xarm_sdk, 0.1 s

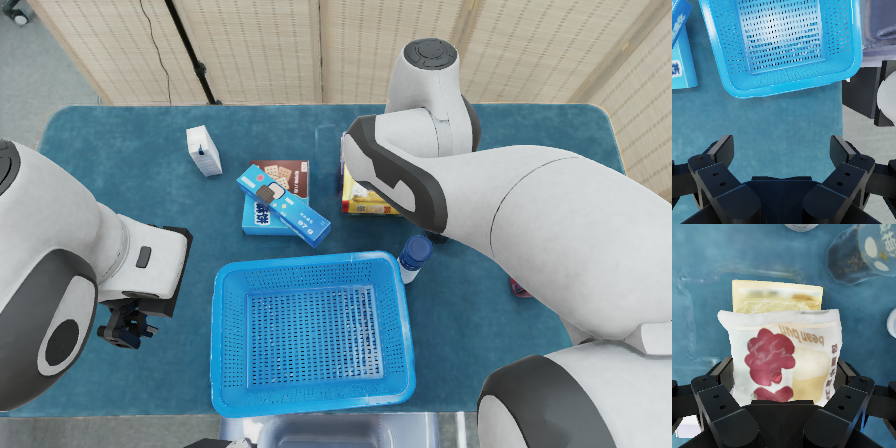R 644 -87 119, 0 -1 -100, -99 -11 0, 80. L 325 250 298, -4 1 -100, -100 1 4, 85. Camera 239 3 854, 36 3 -93, 9 -100 1
right.set_servo_cartesian([643.5, -86.6, 118.8, 179.7, -0.4, -83.9])
right.set_gripper_position(799)
left.set_servo_cartesian([324.5, 250.4, 298.0, 177.9, 0.4, -90.7])
left.set_gripper_position(849)

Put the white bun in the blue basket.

right.set_servo_cartesian([645.3, -85.4, 117.6, 179.7, -0.4, -83.9])
right.set_gripper_position(800)
